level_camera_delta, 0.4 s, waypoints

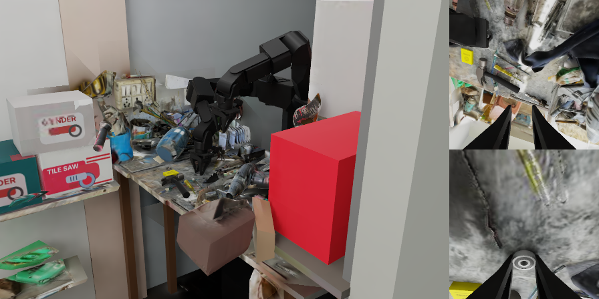R -109 727 1707, -9 99 -11, 75 0 -66, 25. L -12 485 1557, -14 98 10, 80 17 -58, 23. Camera 740, 0 34 94, 100 0 0

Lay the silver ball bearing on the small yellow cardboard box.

R496488500500500500475 L500500500500500500499
